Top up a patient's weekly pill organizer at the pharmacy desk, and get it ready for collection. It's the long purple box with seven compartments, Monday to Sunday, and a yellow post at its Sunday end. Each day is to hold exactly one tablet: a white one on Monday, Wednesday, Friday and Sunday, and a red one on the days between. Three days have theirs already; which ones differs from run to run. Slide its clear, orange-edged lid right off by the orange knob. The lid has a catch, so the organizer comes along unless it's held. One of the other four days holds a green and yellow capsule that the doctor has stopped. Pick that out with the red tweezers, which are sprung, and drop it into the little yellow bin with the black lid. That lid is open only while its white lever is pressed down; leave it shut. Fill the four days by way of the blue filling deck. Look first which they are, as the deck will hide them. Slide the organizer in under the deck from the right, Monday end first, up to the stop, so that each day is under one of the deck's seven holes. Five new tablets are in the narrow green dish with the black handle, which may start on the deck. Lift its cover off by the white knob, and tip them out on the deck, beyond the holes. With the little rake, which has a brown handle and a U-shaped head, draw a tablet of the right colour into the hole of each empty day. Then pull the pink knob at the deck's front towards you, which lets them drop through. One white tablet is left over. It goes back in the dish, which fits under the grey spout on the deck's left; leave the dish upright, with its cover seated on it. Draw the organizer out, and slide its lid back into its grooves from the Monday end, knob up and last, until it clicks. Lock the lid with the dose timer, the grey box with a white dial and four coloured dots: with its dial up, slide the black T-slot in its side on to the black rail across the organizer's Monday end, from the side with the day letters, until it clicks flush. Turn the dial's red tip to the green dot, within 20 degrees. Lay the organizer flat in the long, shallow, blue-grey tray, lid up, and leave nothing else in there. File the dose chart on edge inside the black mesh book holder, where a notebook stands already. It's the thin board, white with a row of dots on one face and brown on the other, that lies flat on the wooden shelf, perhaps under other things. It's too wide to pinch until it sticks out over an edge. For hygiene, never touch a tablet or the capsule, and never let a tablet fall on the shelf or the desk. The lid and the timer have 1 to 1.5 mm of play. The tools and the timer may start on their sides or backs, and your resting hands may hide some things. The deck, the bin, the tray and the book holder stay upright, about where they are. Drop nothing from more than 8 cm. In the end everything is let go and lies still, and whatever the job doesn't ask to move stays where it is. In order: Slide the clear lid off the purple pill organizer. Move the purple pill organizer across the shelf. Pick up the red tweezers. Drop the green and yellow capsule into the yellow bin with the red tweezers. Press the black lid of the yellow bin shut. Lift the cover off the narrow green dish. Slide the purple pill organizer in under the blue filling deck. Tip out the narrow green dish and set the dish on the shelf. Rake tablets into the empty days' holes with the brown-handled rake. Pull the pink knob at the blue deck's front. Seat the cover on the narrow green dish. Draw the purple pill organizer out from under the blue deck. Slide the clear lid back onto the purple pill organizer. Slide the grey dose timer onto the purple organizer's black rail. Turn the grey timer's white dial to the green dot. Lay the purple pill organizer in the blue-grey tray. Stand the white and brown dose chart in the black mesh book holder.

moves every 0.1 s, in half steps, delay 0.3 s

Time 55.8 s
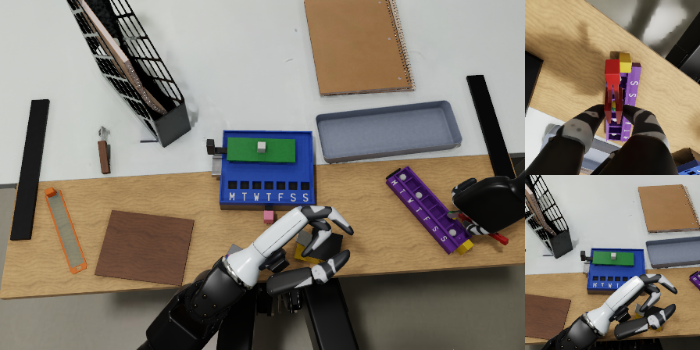C565 R591703324492598520420506440013e617611286 L529659299586456474519480596021e446707248

L512548530525484540500e509496514
L505546534523484540500e507496513
L498546539522484538500e507494515
L492540542520482537500e507496513
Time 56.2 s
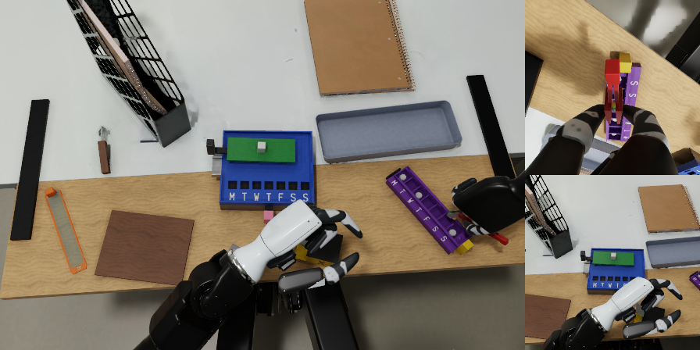C565 R591703324492598520420506440013e617611286 L534670302597491477518465592021e447706250

L489538545517482535500e509496513
L486532544517482531500e509496513
L481528545516482529500e508496511
L478526543514482530500e506496511
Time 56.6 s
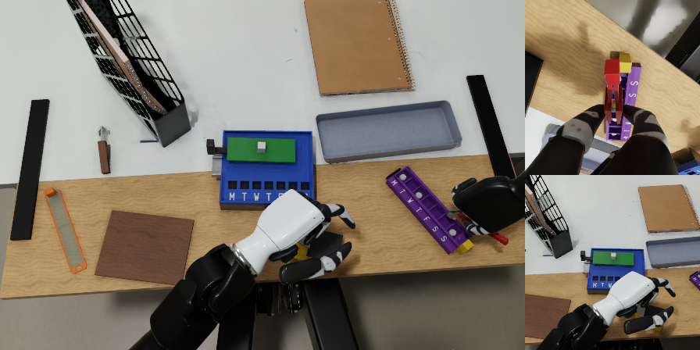C565 R591703324492598520420506440013e617611286 L533681309597522490519456588021e448706253

L476520542512482526500e506496511
L475514540511482524500e506496509
L475512538510482520500e508496509
L475508536510484518500e506498507
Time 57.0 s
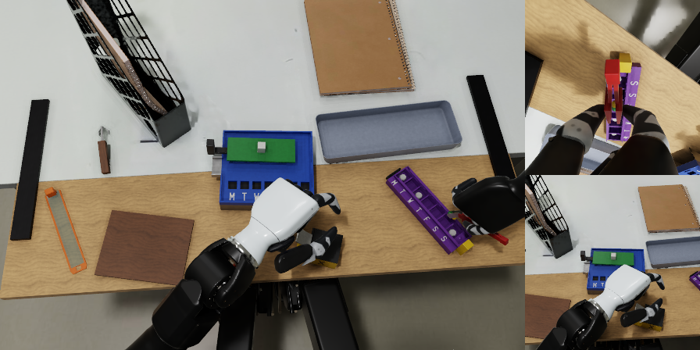C565 R591703324492598520420506440013e617611286 L529688318589544507519450585021e449705254

L476506532508484517500e506498507
L479504527507486513500e506498507
L484502522506490509500e505498505
L487502517504492507500e505498505
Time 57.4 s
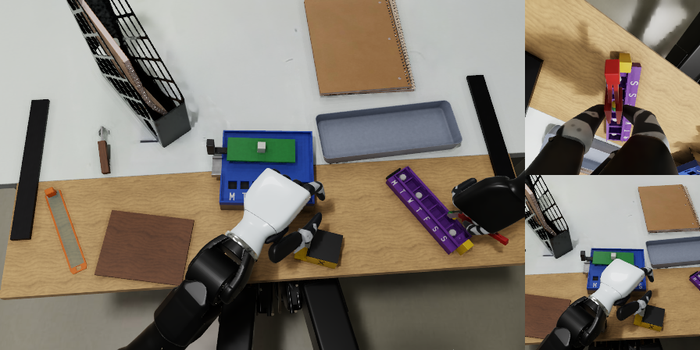C565 R591703324492598520420506440013e617611286 L523691325579557521517446583021e450704256

L490500512501494506500e505498505
L496498509501496504500e505498503
L499496506e504500501
L500496502
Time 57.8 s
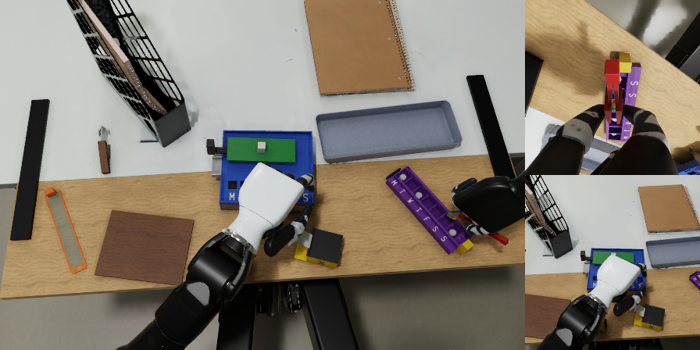C565 R591703324492598520420506440013e617611286 L519692329573562528516445582021e450704256

hold
hold
hold
R474488491502496502500 L503498483489500506476
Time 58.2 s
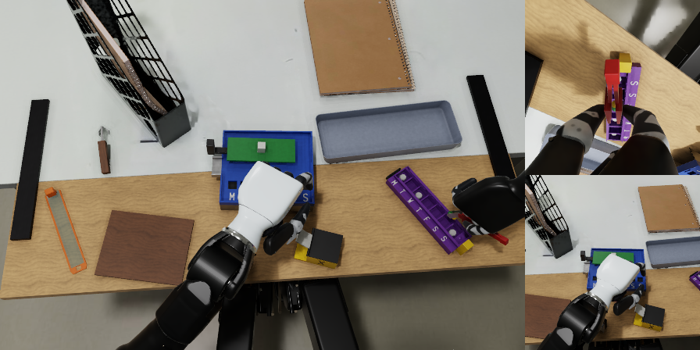C565 R591703324492598520420506440013e617610286 L519692329572563529515445582021e451704257

R446478485503492504500 L505496464477500515476
R453478489503494504500 L507484474486500511500
R451484490502492502500 L512484477489502508500e538496508
R439492482502490502500 L507498472482502512500e542498508
R432494475503488504500 L512498471482502510500
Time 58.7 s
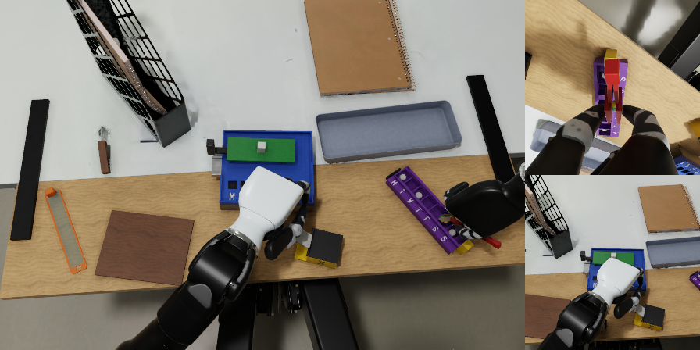C565 R585701322490597520422505438013e617609285 L518693326567571522518456588000e452703258

R428492476503488504500e464478515 L510514478482502512500
R428492476503488504500e459478519 L507532482480502512500
R427490480504486501500 L505540485480502512500
R426490478504486501500 L505546487486502509500
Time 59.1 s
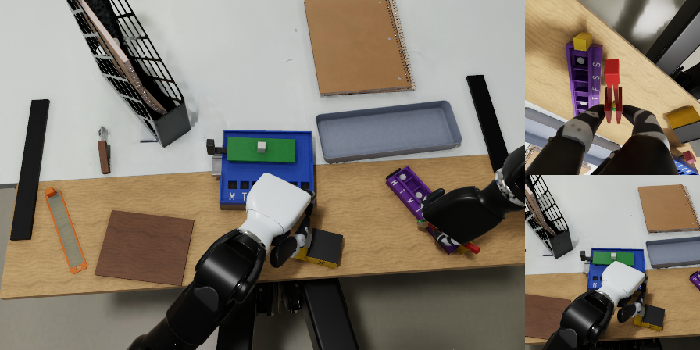C565 R574700318488597521425505434013e614606287 L519694320560579512522469592000e458702260

R428492476503486504500 L506548489489500506500
R434494477503488504500 L504548489491500506500
R458498486502492502500 L502534491493500504500
R465498487500492500500e467488511 L503514495
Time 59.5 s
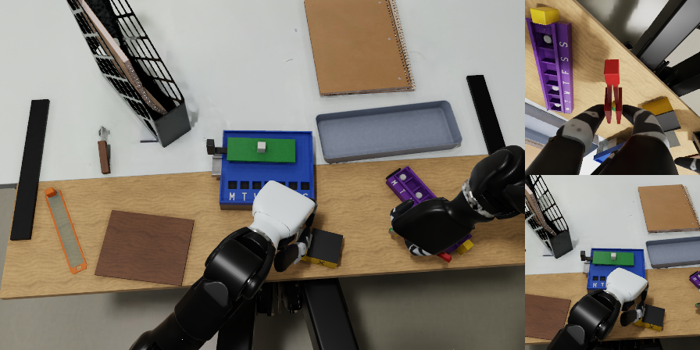C565 R561698314485596523430506428013e607603290 L520701318554584503525481595000e460702261

R465498491502494502500e466488511 L504504497
R463496491502494502500
R469496490502494500500
R478498492
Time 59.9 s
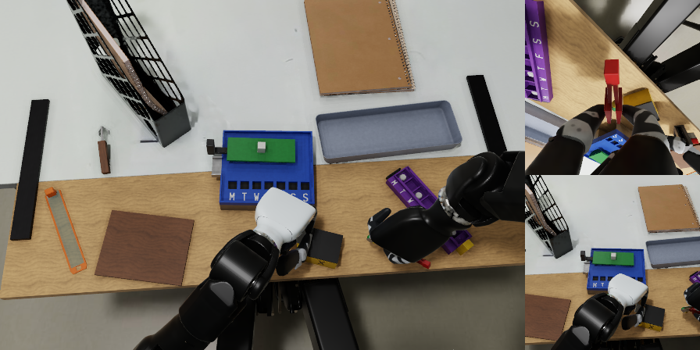C565 R552698311481596523434505425013e602602292 L520706317552585500525485596000e460702260

R480498494
R483498495500498502500
R483498495
R483498495500496502500
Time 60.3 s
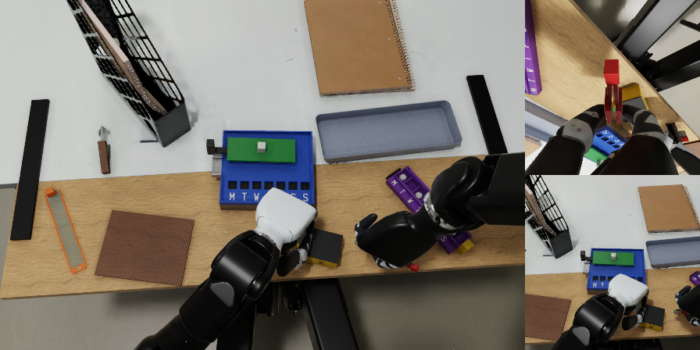C565 R548698309481595523436506423013e598601293 L520706317552585499525485596000e460702260

R485498495
R491500498
R496500499
hold
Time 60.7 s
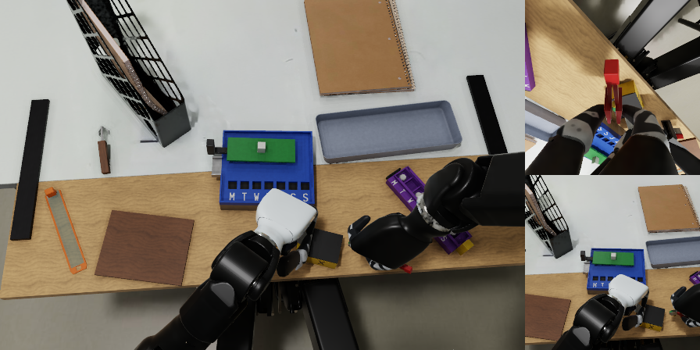C565 R545697308480595523438505422013e597601294 L520707317552585499525485596000e460703260

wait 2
L488512502
L479522506
L480522502
L478522502
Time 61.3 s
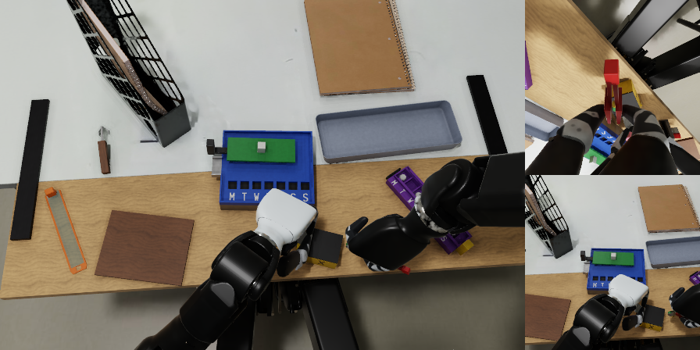C565 R544697308479595523438505422013e596601294 L521707317553585500525485596000e460703259

L482520504
L480522504
L486514501
L490514500
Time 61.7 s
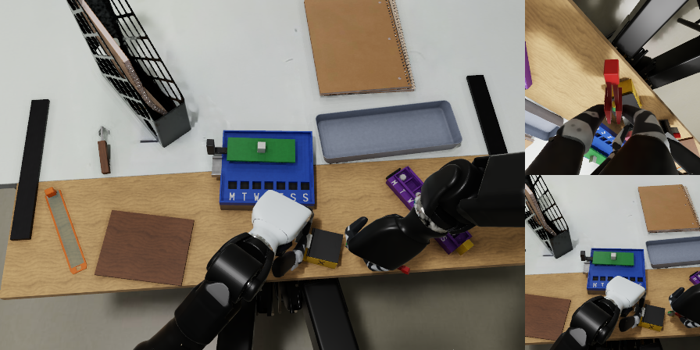C565 R544697308479595523438505422013e596601294 L519710317553585500525484595000e458704258

L492516500
L492520500
L492520500
L492516500
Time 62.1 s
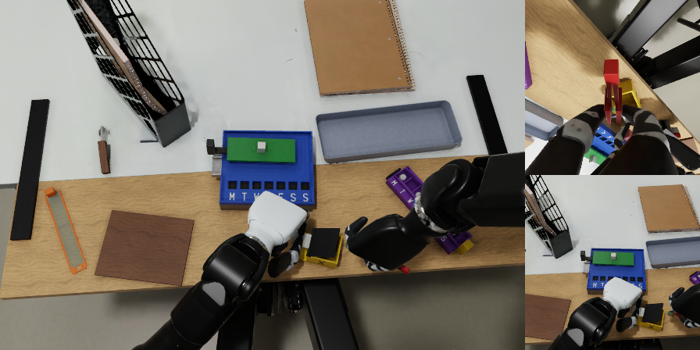C565 R544697308479595523438505422013e596601294 L517712318553585500525484596000e456704256

L492510500
L494506499
L496504499
L496504499
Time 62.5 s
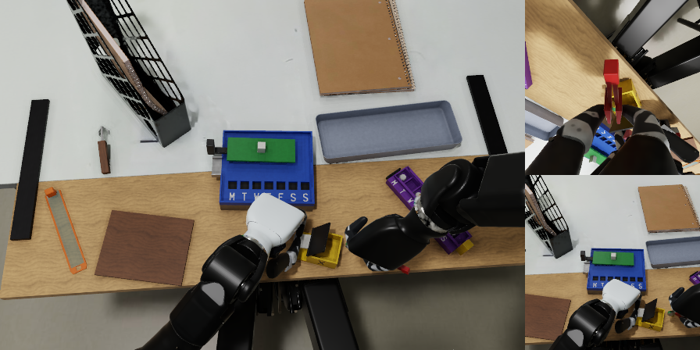C565 R544697308479595523438505422013e596601294 L516715318553585500525484596000e455705255

L496504499
L498502498
hold
hold
R485512505500502498500
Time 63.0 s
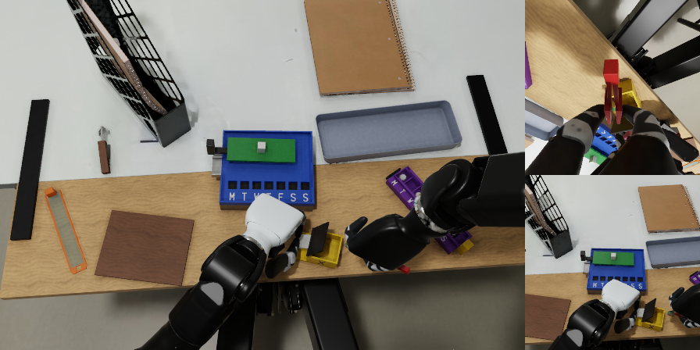C565 R544697308479595523438505422013e596601294 L516715318553585500525485596000e455705255

R471522508500504498500
R466530505498502498500
R473536499498502498500
R482538500
R487536498
R496524499498498500515
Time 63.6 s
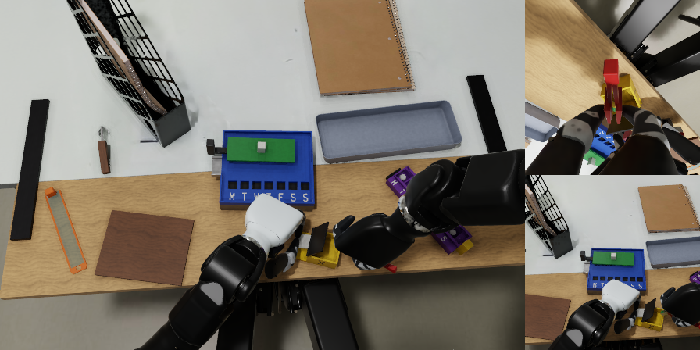C565 R539700310481595523436506423013e592604296 L516715318553585500525485596000e455705255

R498512498498498500515
R500504500500500500505
hold
hold
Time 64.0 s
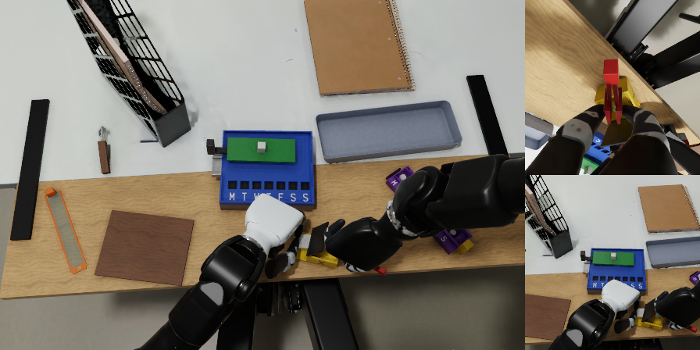C565 R537705310481595523435505424015e589608298 L516715318553585500525485596000e455705255

hold
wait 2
R509474496500500500492
R517448494500500500492
R538438496
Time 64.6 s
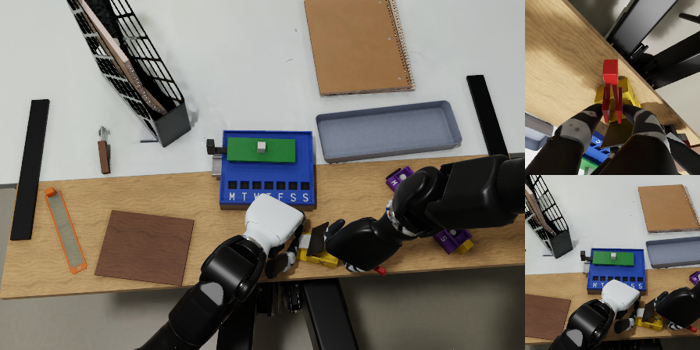C565 R537706310481595523435505424017e590608298 L516715318553585500525485596000e455705255

R553442497
R538464498
R519482504
R505494503
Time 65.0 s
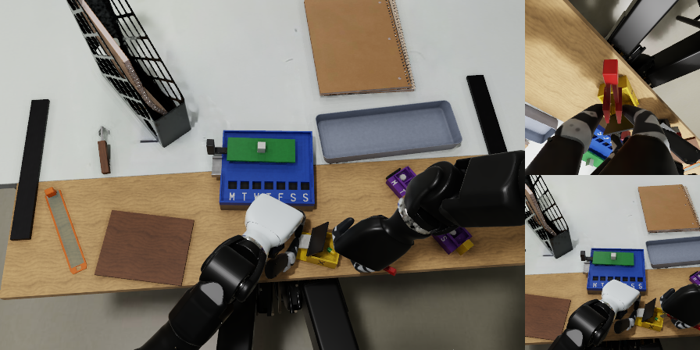C565 R541698308480595522436505423016e593602296 L516715318553585500525485596000e455705255

hold
hold
R530500508505506503500 L502490500
R559500519509512506500 L504478501
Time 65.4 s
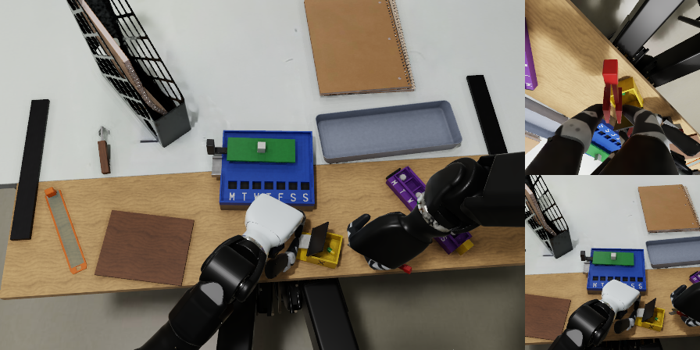C565 R545695308481595523435505424016e598599293 L516715318553585500525485596000e455705255

R577500525512518510500 L507470503
R579500527512520510500 L511466504
R579500525512520510500 L513466505
R579500525512520510500e588528449 L517468503
R555500517507516507500e566526462 L513476503
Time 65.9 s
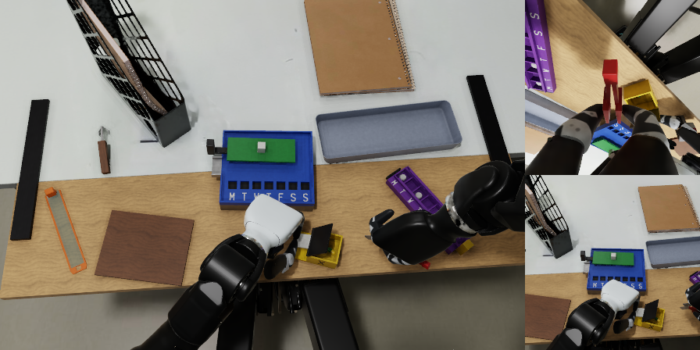C565 R554695312478593531431508428016e607600288 L515714317551586498525487596000e455704256

R560504514506518507500 L521474502
R571506518508516509500 L526472499
R581502524512518510500 L534464497
R558504513507516505500 L526472499
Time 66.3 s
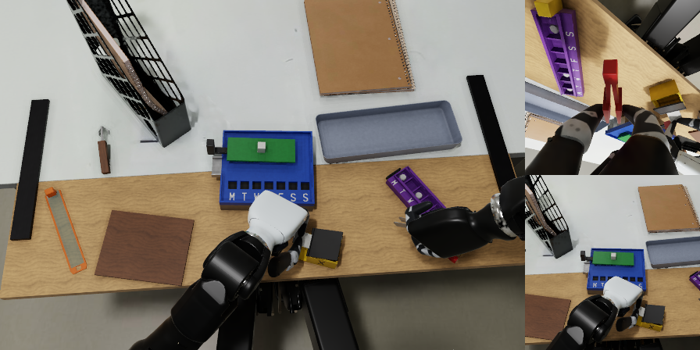C565 R566695315477589540424509435016e620603281 L517710317551586498526487596000e457703258

R555504511507516507500e545526460 L508462519508502490539
R561500520510514508500e548532453 L491452535511502485539
R584508520510520508500 L483442544515500485522
R563512508505516505500 L483462534511498492506
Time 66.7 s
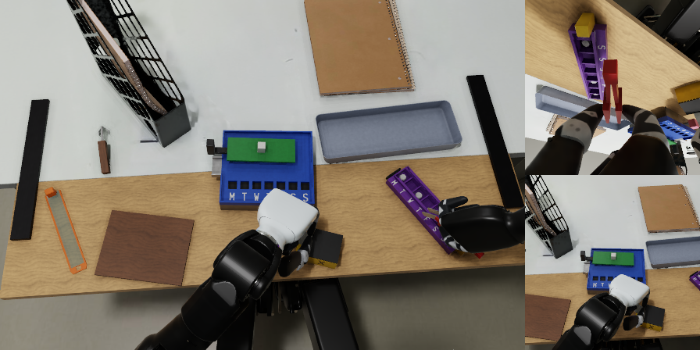C565 R577695319476585548419510443016e628606274 L521706316552585498526487596007e461702261

R559508508506514507500 L481470539505496497500
R565504517510514508500 L477472548504496497500
R580504522512518508500 L469468559504494497500
R577518519510518508500 L463476567502490500500
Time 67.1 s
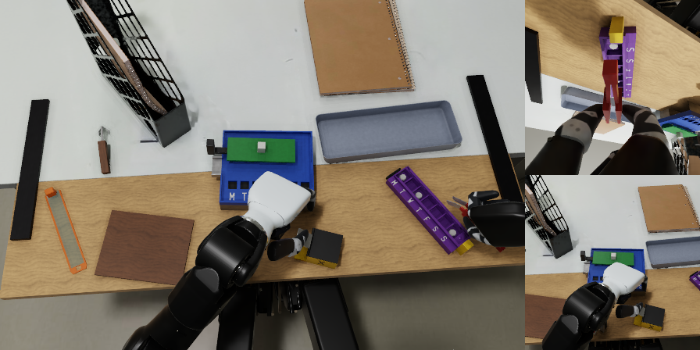C565 R588695323476580555414509450016e635611266 L519698322559581502525480595033e458700264

R571530516509518506500 L462484573498488502500
R564538511507518507500 L464488573498490502500
R550554506506514507500 L464486573497488505500
R544570503505514505500e509566496 L462486573495486507500
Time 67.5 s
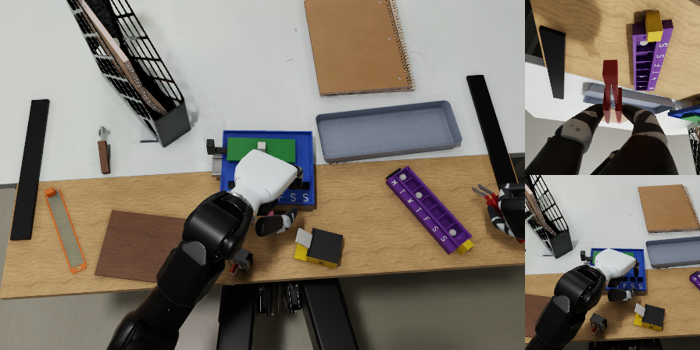C565 R601695328477573564409508459015e639615262 L513695332560580504520481596033e455696270

R539580500503512505500e509576496 L464484573493486507500e486448550
R533586489499510504500 L464484573493486507500e488446549
R529588480494508501500 L464484573495486507500
R514564489496506503500 L472486561497488505500
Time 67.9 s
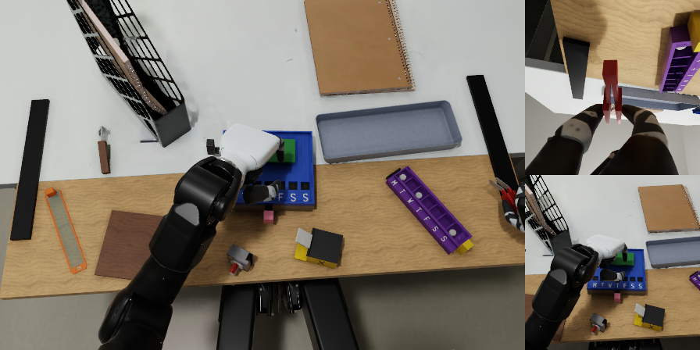C565 R609701333480565573405506468015e641623261 L506695344556583504514486598033e453689277

R507544494e504548489 L479486547499490504500
R502530498e505542485 L488500533499492504500
R509538482 L497510523496494503500
R510538478494502499500 L499516516496494503500
